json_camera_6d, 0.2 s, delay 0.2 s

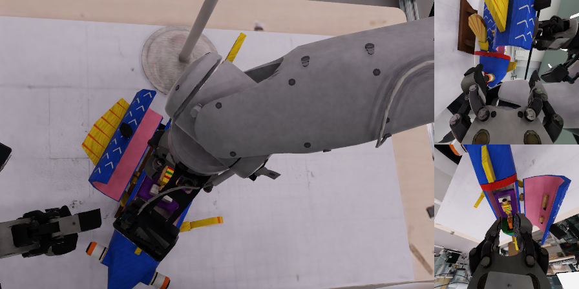R -59 38 690, -29 28 92, -78 -62 -6, 27. L -169 101 655, 83 -13 54, 49 -27 -83, 89. Camera 852, 27 -27 -92
{"right": {"position": [-0.059, 0.038, 0.690], "rotation": [-0.551, 0.736, -0.394, -0.783, -0.619, -0.059], "gripper": 0.027}, "left": {"position": [-0.169, 0.101, 0.655], "rotation": [-0.250, -0.955, 0.161, 0.492, -0.269, -0.828], "gripper": 0.089}}

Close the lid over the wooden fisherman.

{"right": {"position": [-0.063, 0.018, 0.658], "rotation": [-0.744, 0.512, -0.430, -0.576, -0.817, 0.023], "gripper": 0.027}, "left": {"position": [-0.169, 0.101, 0.655], "rotation": [-0.250, -0.955, 0.160, 0.493, -0.268, -0.828], "gripper": 0.090}}
